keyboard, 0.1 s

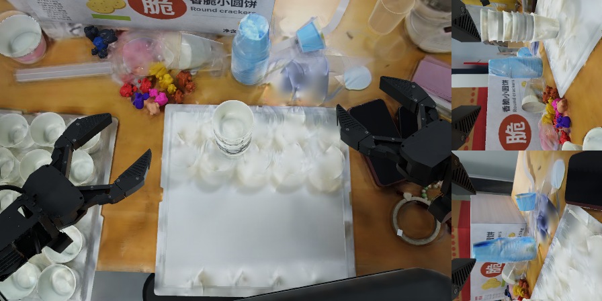R 215 616 245, -50 42 76, -84 0 -55, 84. L -151 620 181, 64 26 72, -75 0 66, 84. Camera 798, 0 97 24, 100 0 0

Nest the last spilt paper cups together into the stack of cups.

R> d2 w1
